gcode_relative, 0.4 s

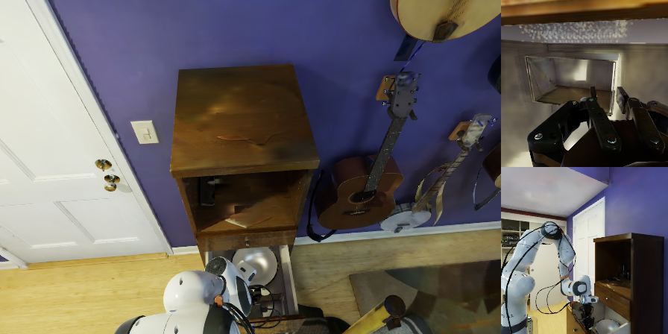R 403 -69 -19, -4 -28 -96, -8 96 -28, 31. Camera 94 -65 1204, 61 -2 -79, -3 -100 0

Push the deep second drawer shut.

G91 G1 X-4.8 Y-23.4 Z87.2 A12.3 B-1.8 C-0.7 S27.9
